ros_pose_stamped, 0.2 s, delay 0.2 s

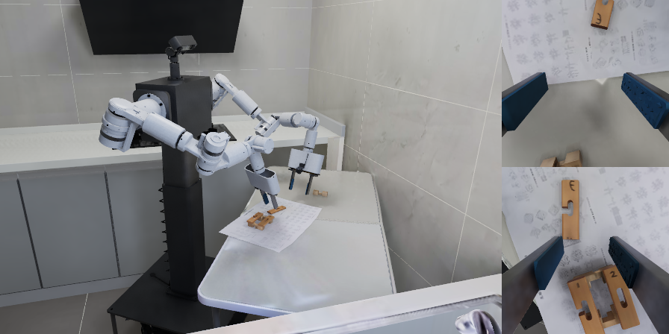R 417 19 66, 18 31 -93, 86 -51 0, 49. L 499 201 69, -11 -32 -94, -95 30 1, 80. Camera 846 -1413 778, -32 88 -34, 94 34 0
right_pose: {position: {x: 0.4171, y: 0.0194, z: 0.0656}, orientation: {x: -0.854, y: -0.487, z: -0.160, w: 0.091}}
right_gripper: {position: 0.0493}
left_pose: {position: {x: 0.4992, y: 0.2008, z: 0.0689}, orientation: {x: 0.583, y: -0.794, z: 0.099, w: 0.140}}
left_gripper: {position: 0.0804}

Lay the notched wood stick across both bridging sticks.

right_pose: {position: {x: 0.4154, y: 0.0646, z: 0.0551}, orientation: {x: -0.856, y: -0.486, z: -0.153, w: 0.085}}
right_gripper: {position: 0.0477}
left_pose: {position: {x: 0.5630, y: 0.3023, z: 0.0837}, orientation: {x: 0.668, y: -0.725, z: 0.113, w: 0.127}}
left_gripper: {position: 0.0904}
